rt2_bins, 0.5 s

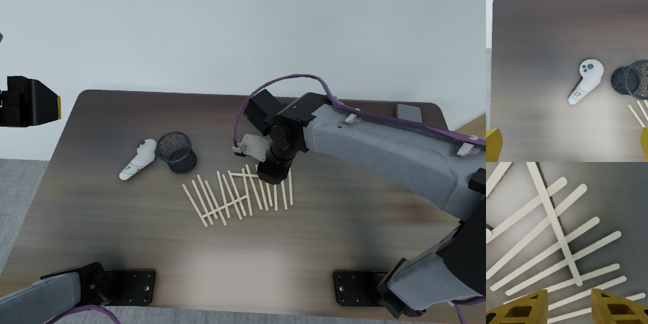R 271 -65 55, 0 9 -100, 92 -39 -3, 26. L 277 351 301, 45 -3 -89, -1 -100 2, 93. Camera 75 11 573, 39 -1 -92, 0 -100 1

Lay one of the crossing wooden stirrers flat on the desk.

0 129 146 117 121 130 153 188 128 128 128 128 128 128 0
